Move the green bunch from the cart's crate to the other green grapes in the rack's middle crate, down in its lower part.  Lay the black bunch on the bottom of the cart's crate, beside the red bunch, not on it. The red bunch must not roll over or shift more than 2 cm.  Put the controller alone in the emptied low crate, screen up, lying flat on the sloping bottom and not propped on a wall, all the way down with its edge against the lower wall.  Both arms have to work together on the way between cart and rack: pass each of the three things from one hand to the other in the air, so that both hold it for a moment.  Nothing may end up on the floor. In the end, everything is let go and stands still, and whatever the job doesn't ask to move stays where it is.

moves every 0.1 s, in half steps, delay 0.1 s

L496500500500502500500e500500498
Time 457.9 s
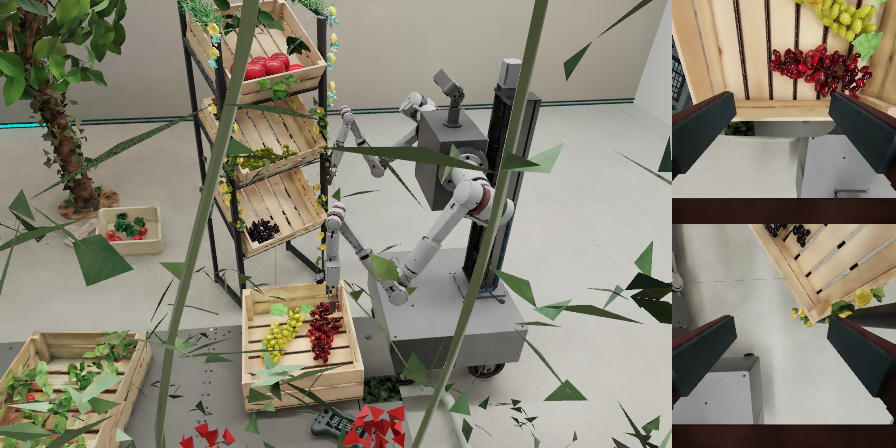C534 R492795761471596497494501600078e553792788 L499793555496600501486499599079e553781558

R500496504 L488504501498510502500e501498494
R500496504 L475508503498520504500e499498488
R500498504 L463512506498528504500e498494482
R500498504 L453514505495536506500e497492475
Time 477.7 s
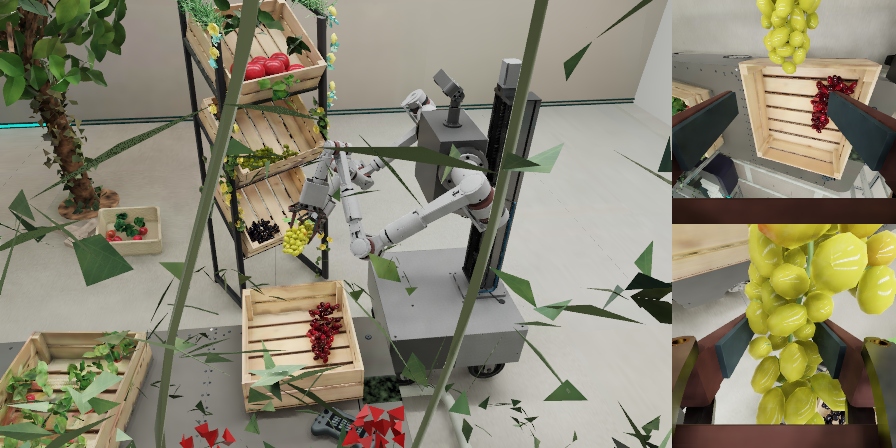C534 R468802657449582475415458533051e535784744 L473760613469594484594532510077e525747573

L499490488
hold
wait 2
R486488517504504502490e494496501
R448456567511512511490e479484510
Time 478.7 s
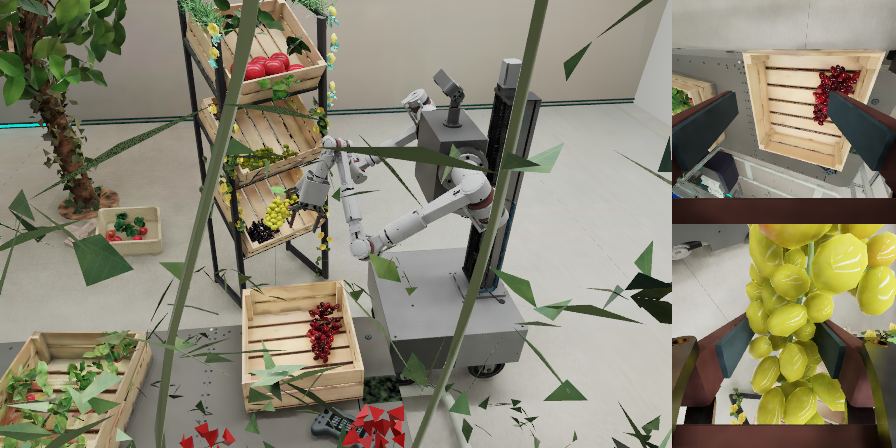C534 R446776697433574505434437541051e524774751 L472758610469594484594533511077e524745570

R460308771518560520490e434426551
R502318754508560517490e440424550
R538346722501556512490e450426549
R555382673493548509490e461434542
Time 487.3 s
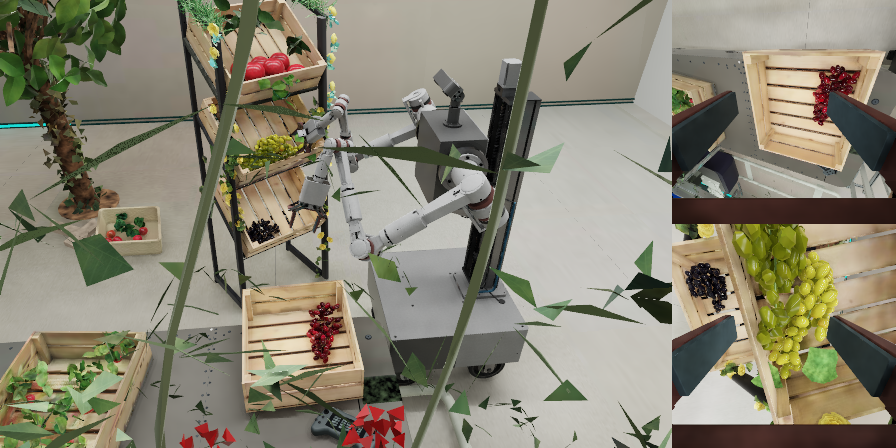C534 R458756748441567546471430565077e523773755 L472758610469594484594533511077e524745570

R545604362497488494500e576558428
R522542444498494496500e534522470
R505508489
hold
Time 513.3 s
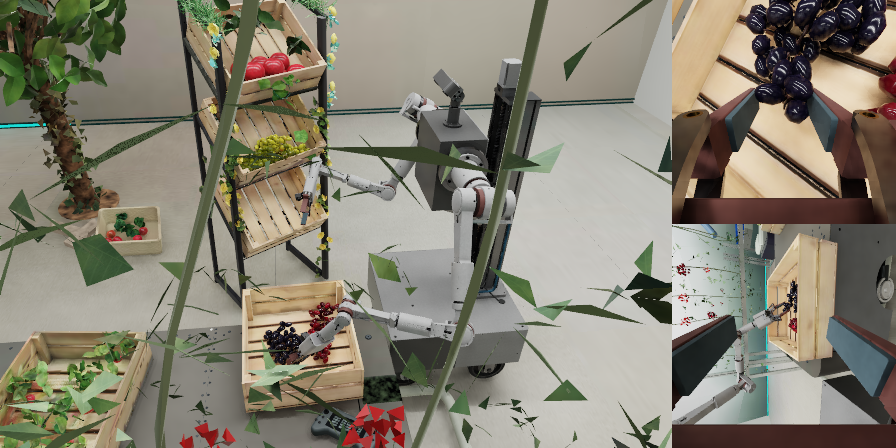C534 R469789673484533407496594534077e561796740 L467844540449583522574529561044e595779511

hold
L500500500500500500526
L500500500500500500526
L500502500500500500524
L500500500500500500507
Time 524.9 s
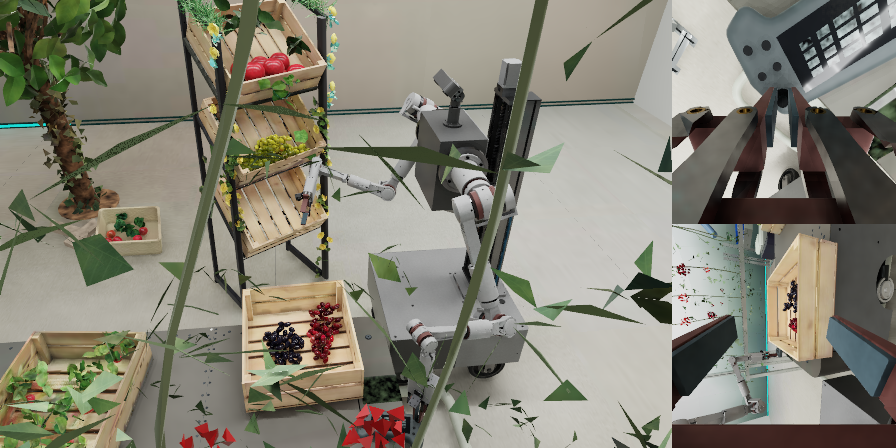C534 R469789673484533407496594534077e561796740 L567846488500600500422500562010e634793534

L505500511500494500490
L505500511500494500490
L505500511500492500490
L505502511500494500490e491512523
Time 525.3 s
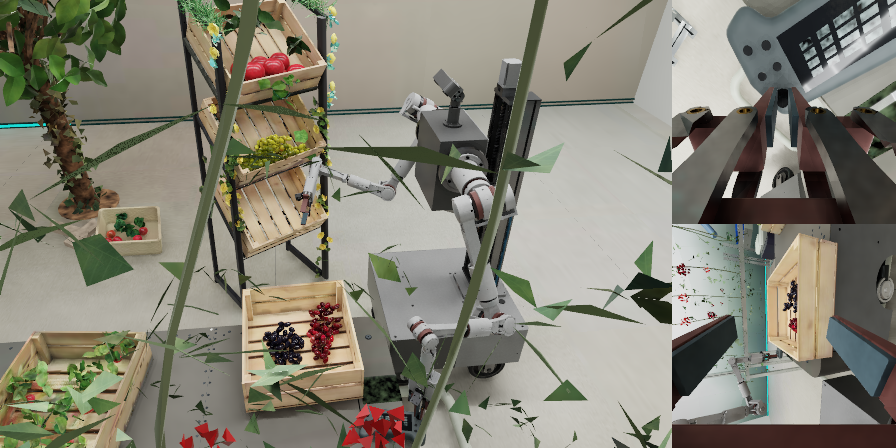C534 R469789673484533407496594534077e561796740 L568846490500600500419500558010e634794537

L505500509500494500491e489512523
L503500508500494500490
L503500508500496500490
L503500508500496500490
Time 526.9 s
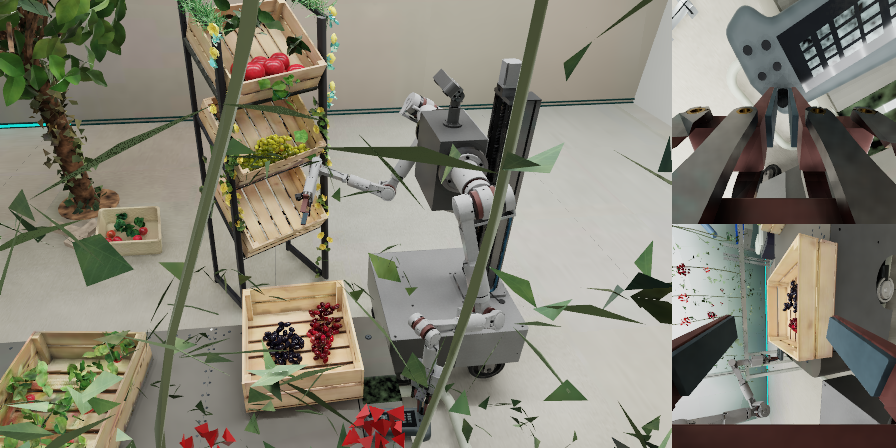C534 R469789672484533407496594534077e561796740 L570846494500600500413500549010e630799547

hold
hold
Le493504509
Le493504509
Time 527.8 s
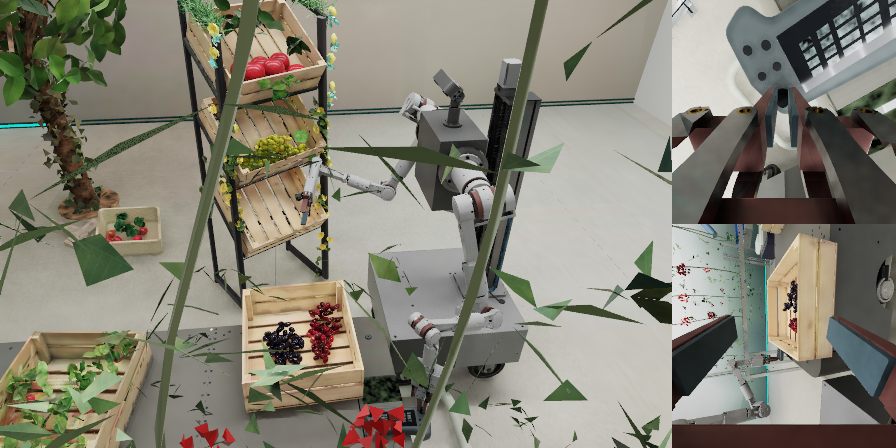C534 R469789672484533407496594534077e561796740 L570846495500600500412500548025e629800548

L500500500500500500540
L500500500500500500540
L500500500500500500528
L500500502500500500517
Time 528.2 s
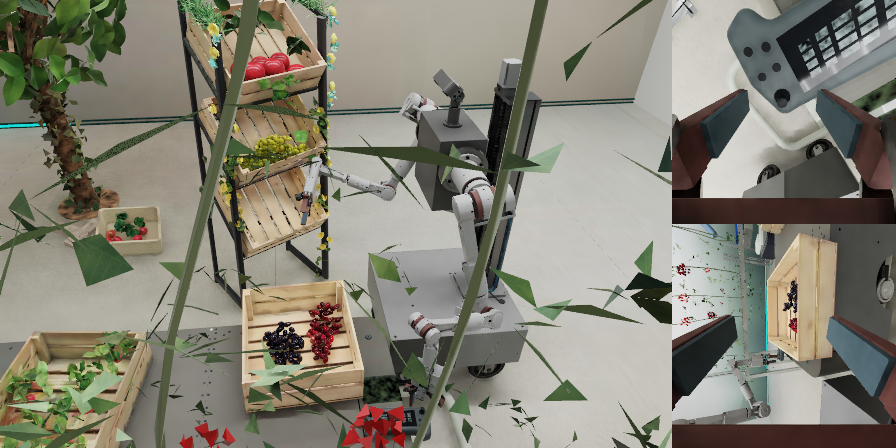C534 R469789672484533407496594534077e561796740 L570846495500600500412500548073e629800548

hold
hold
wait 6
L500486496
L501470492
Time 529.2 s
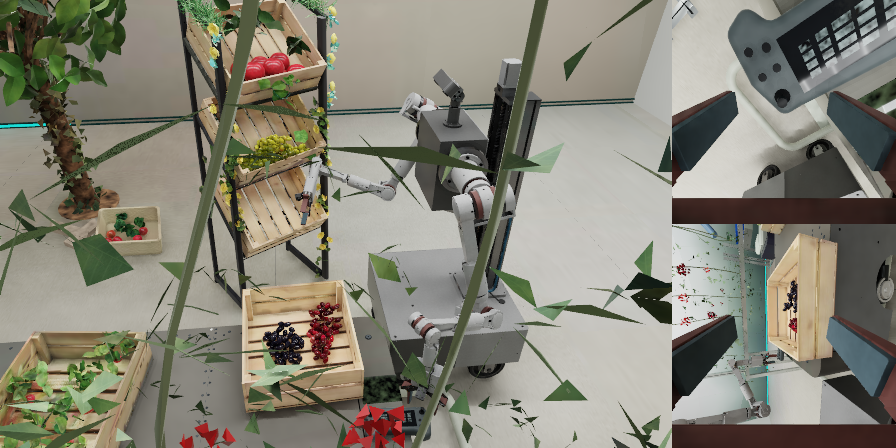C534 R469789672484533407496594534077e561796740 L571845495500600500412500548077e628799547

L502454486
L500444484
L497466490e477498489
L498490496e485502504
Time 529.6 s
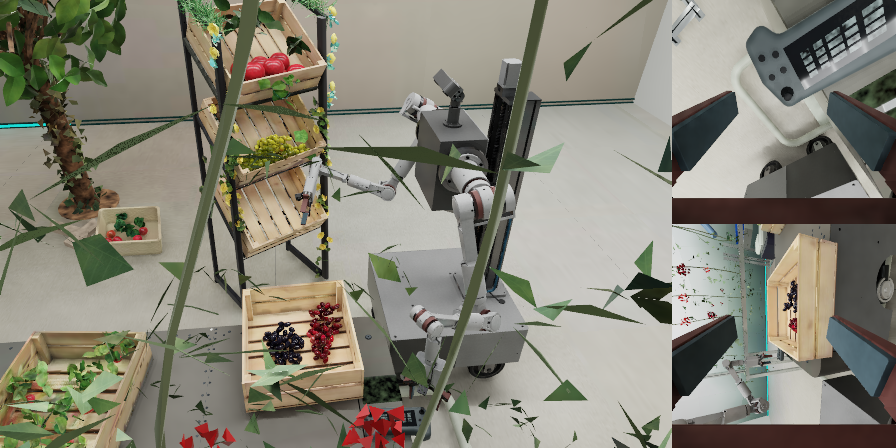C534 R469789672484533407496594534077e561796740 L571835491500600499412500548077e626798544

hold
hold
hold
L504504496502498502500e502500500
L513518489508498505500e510498501
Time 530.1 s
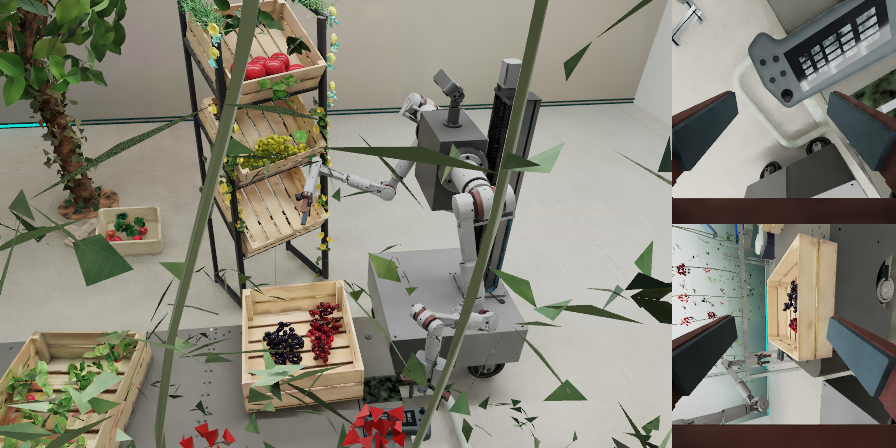C534 R469789672484533407496594534077e561796740 L571835491499600500412499548077e625799544

L528532481515496512500e522498500
L541538472520492520500e532496502
L551538461521488528500e538494502
L554532450518484536500e542492503
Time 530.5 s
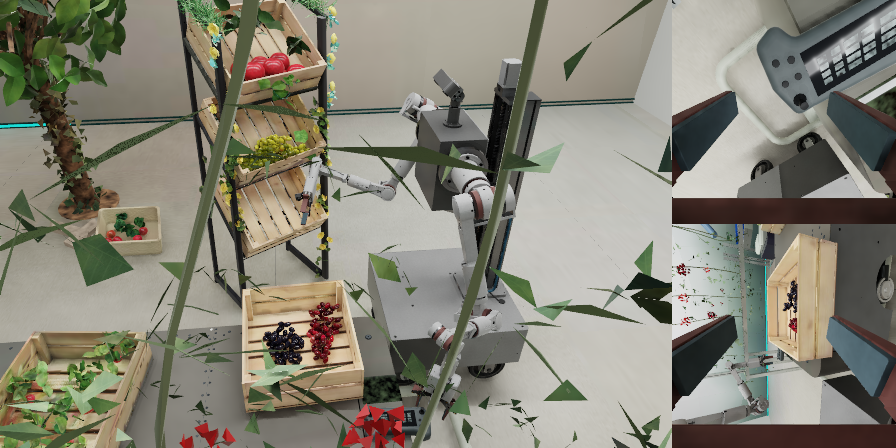C534 R469789672484533407496594534077e561796740 L578843486483598514412479543077e630798545

L557520438513478544500e544492503
L558502428507474549500e544492505
L559484420498470550500e540492506
L560470416491470547500e536492506
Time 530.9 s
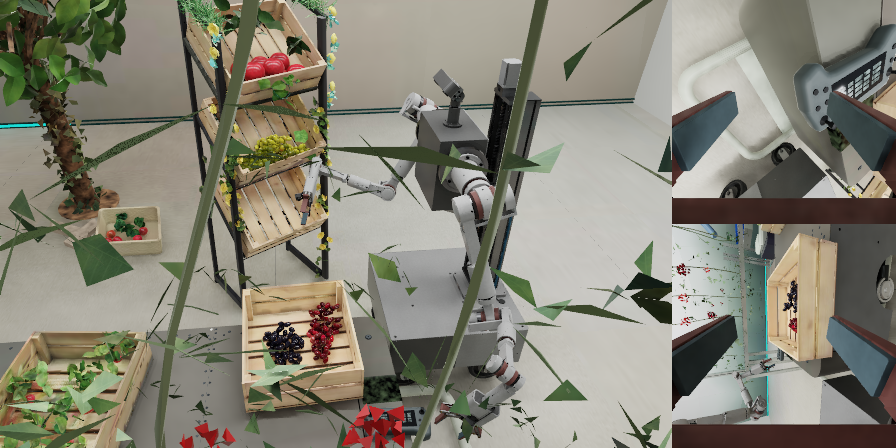C534 R469789672484533407496594534077e561796740 L588844472447584512420446526077e638796546

L559464422487472541500e530492505
L549466439489478531500e522494502
L532478463494486517500e514496502
L514492485497494506500e506498499
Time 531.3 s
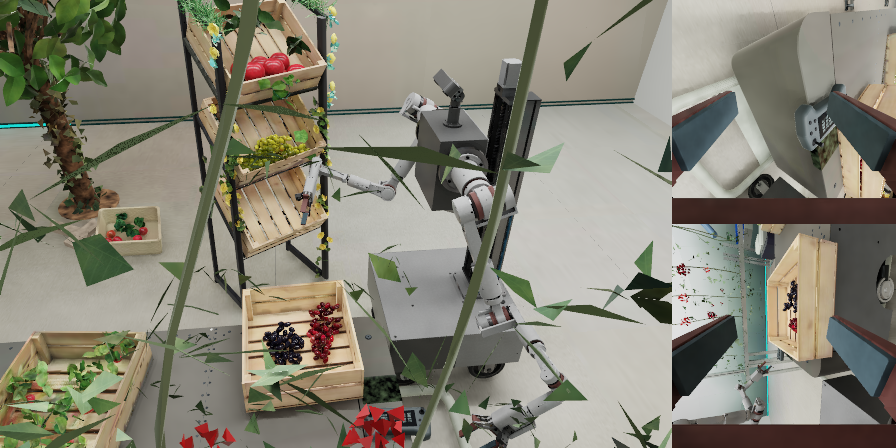C534 R469789672484533407496594534077e561796740 L598837459429570496431430519077e643795546

L502498496
hold
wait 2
L495508509503500506500e495504506
L480528536507498525500e483514526
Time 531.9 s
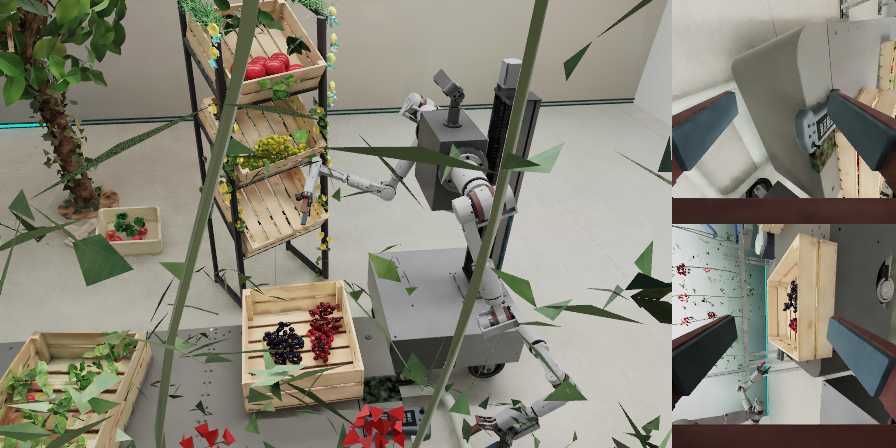C534 R469789672484533407496594534077e561796740 L598837458427569496432429519077e642796549

L462548566511492545500e466526553
L448556589515486560500e450532573
L439552598515478568500e441530582
L441544594510470570500e436526587
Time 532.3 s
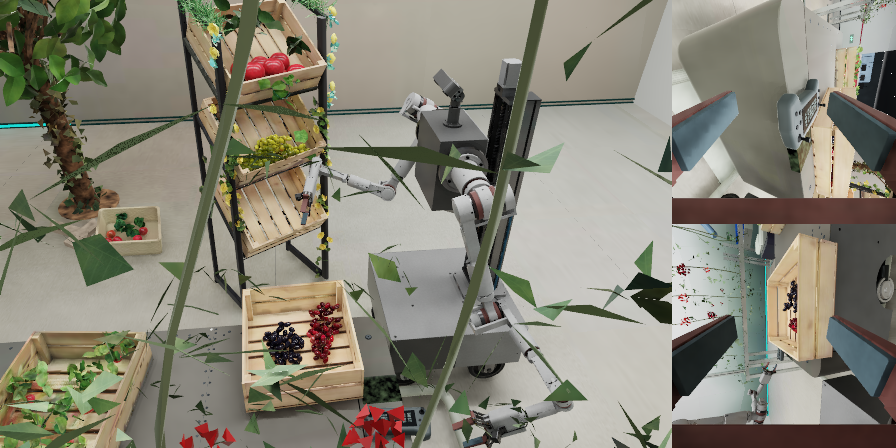C534 R469789672484533407496594534077e561796740 L588847475406534492466406508077e634800560

L451536583507466561500e437518582
L465526563507468547500e446512567
L482516538505478527500e467506541
L494508515503490510500e486502519
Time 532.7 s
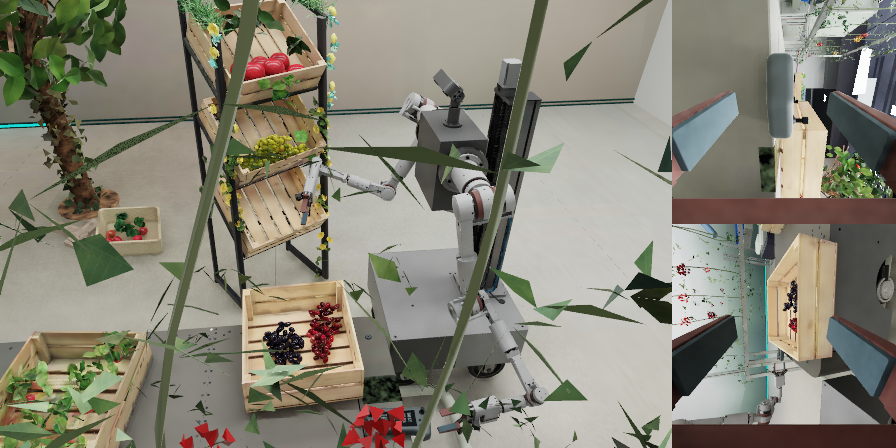C534 R469789672484533407496594534077e561796740 L580853489404501473499400500077e625804573

L498500504
hold
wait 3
L488500497
L479500494
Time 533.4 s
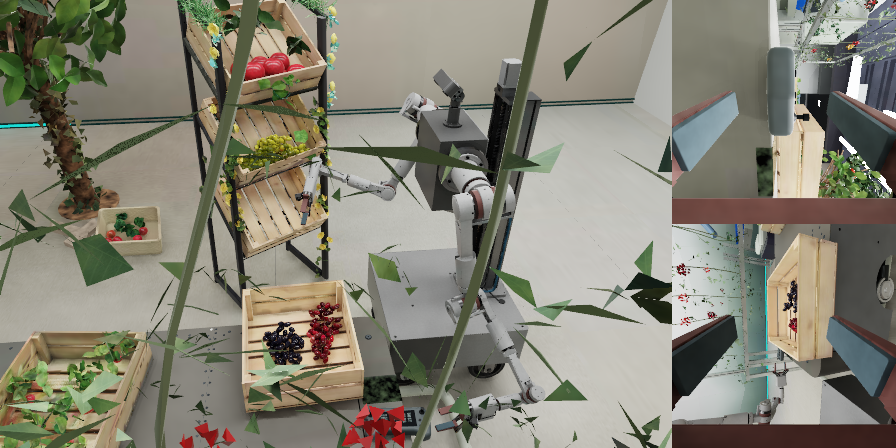C534 R469789672484533407496594534077e561796740 L579853489404499471500400500077e623804574

L477500493
L479500494
L484500496500502498500
L484500496
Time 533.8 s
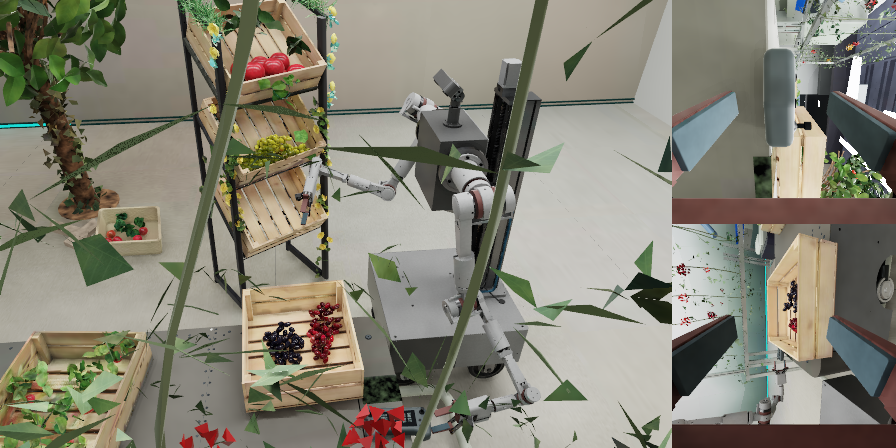C534 R469789672484533407496594534077e561796740 L575853487404500471500400501077e620804574

L485500494
L484500496
L486500496
L488500497
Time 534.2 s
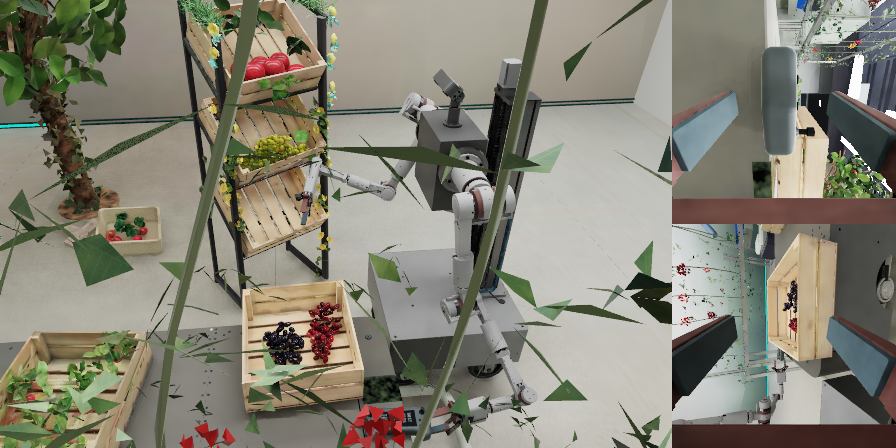C534 R469789672484533407496594534077e561796740 L572853486404500472500400501077e619804574

L488500497
L490500499
L490500499
L492500497
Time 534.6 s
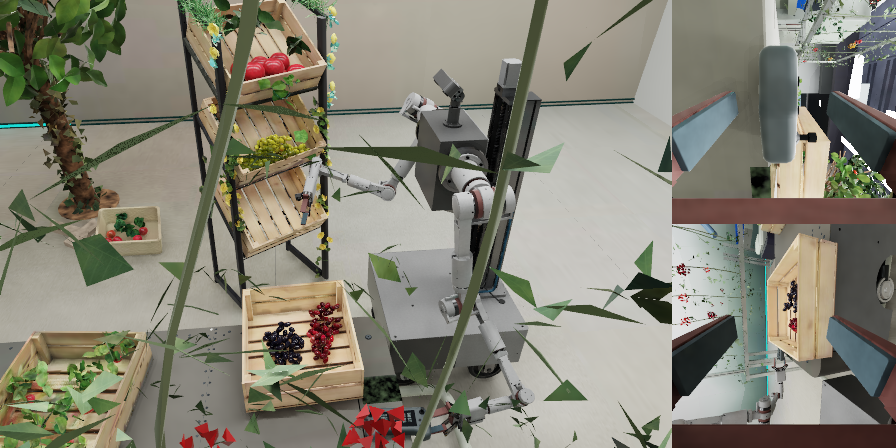C534 R469789672484533407496594534077e561796740 L570853486404500472500400501077e618804574

L492500497
L494500499
L494500499
L494500497
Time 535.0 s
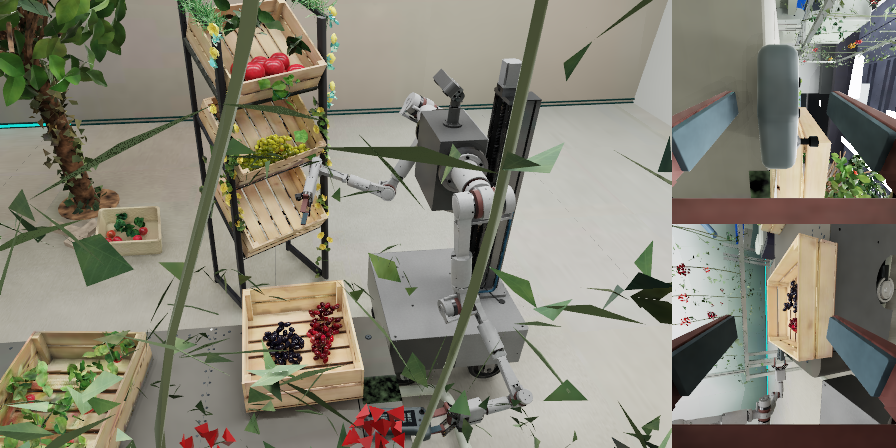C534 R469789672484533407496594534077e561796740 L569853485404500472500400501077e617804573

L494500499
L494500499
L494500499
L496500498
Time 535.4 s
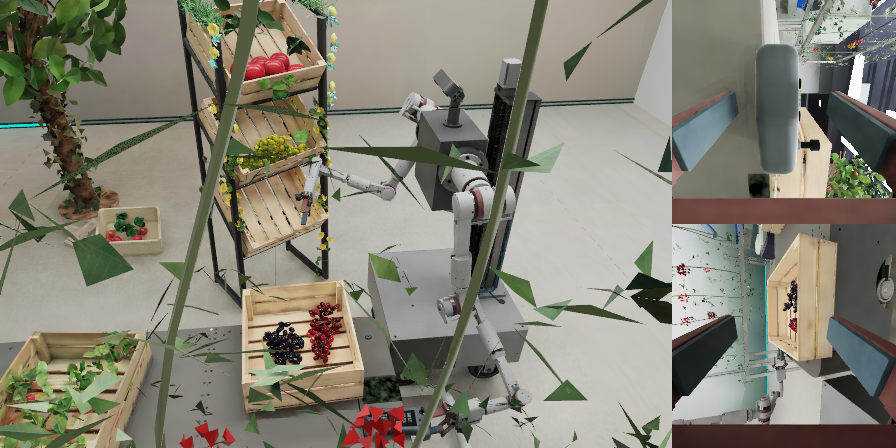C534 R469789672484533407496594534077e561796740 L568853485404500472500400501077e616804573

L496500498
L496500500
L494500499
L494500499
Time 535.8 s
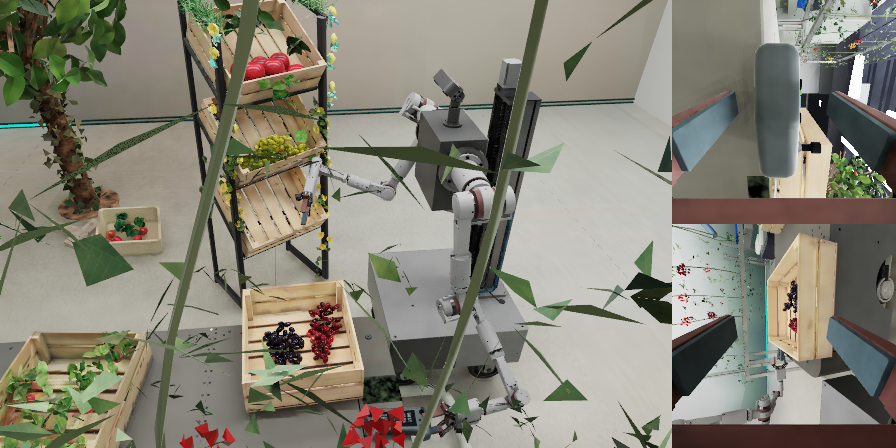C534 R469789672484533407496594534077e561796740 L567853485404500472500400501077e616804573

L494500499
hold
hold
hold
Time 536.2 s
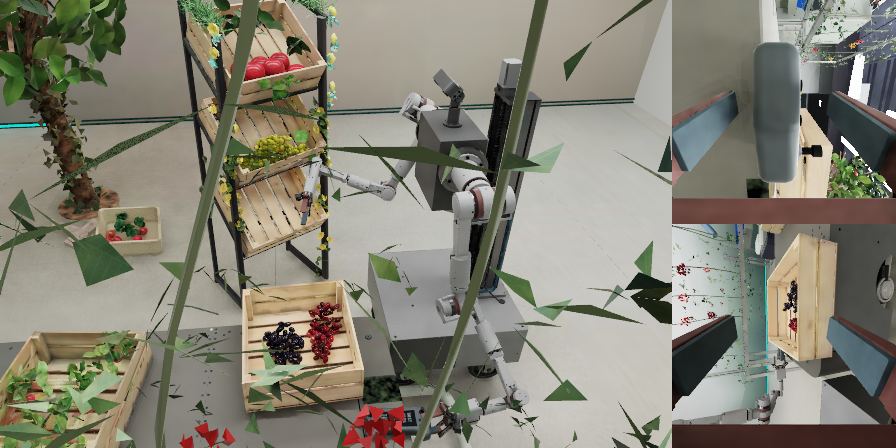C534 R469789672484533407496594534077e561796740 L566853484404500472500400501077e615804573

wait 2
L500500500500500500460
L500500500500500500460
L500500500500500500460
L500500500500500500460
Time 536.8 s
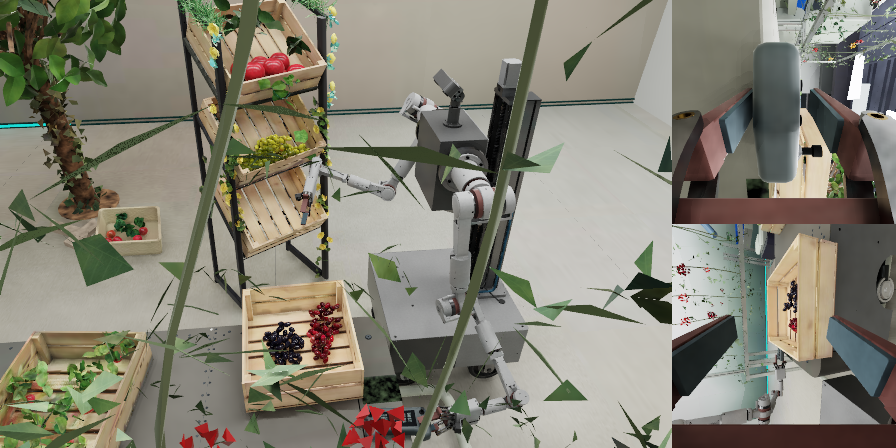C534 R469789672484533407496594534077e561796740 L566854484404501472499400500034e615804573

L500498500500500502466
L500500500500500500467
L500500500500500500467
hold
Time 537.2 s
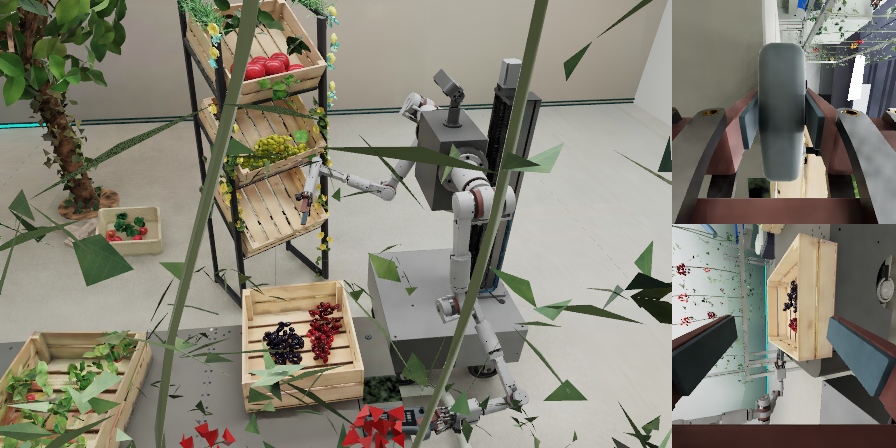C534 R469789672484533407496594534077e561796740 L566853485404501472499400500034e615804573

hold
hold
hold
L500476500
L500450500
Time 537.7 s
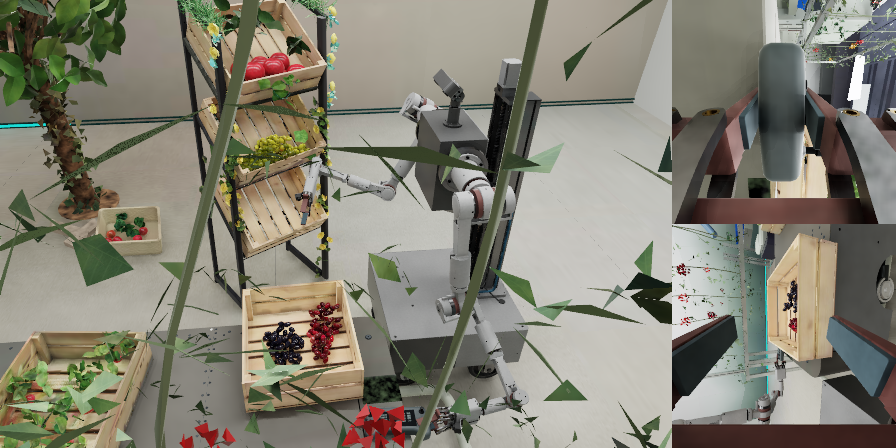C534 R469789672484533407496594534077e561796740 L566852485404501472498400500034e614804575

L498422502
L498404502
L486404519498506500490
L476410536498510500490
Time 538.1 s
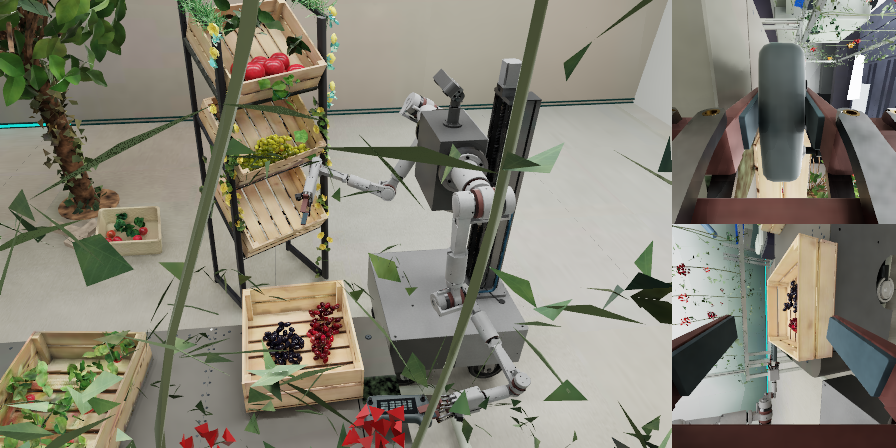C534 R469789672484533407496594534077e561796740 L565834486404501473499400500034e611804583

L464424552500514500490
L457436564500518500490
L454440567500520502490
L455440565502520502490
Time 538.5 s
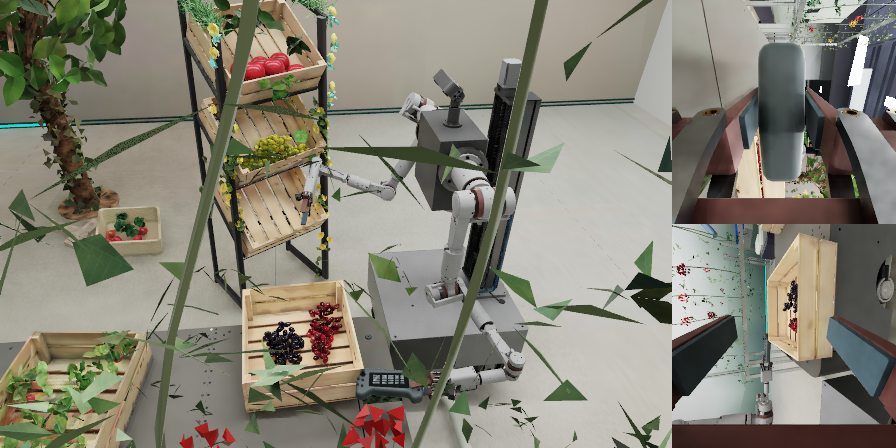C534 R469789672484533407496594534077e561796740 L556818500401501488499400501034e606802591

L452438569502520500490
L454440567500520500490e465492522
L454440567500520502490e462492518
L453438563500518502490
